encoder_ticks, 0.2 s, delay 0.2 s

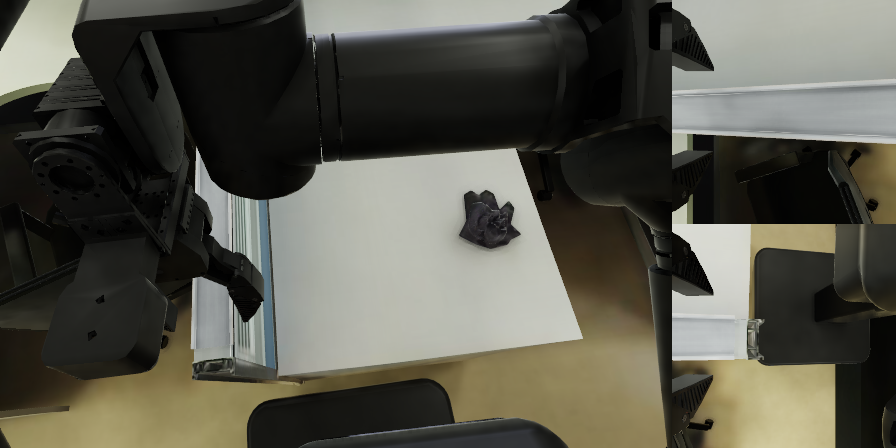R joints -117 -1 92 -88 -41 -2 93, 247 158 360, -26 -1 -97, -1 100 -1, 74. L joints 60 159 71 -47 4 -65 -79, 574 160 360, 31 0 -95, 1 100 0, 75. Camera 158 29 791, 39 -4 -92, -11 -99 0
719,2031,3097,1051,1578,2023,3108,74,2735,3857,2852,1513,2093,1305,1154,75

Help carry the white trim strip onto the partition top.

666,2015,3100,1076,1525,1991,3135,76,2700,3863,2841,1558,2185,1262,1076,76
